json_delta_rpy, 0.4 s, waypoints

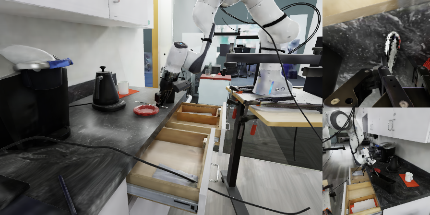R 622 125 218, 31 -19 -93, 50 86 -1, 32. Camera 562 1082 553, 5 -94 -34, -100 -5 0

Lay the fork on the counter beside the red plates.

{"arm": {"position": {"x": -3.8, "y": 1.8, "z": 1.1}, "rotation": {"roll": 0.3, "pitch": -0.2, "yaw": 0.5}, "grip": 0.38}}
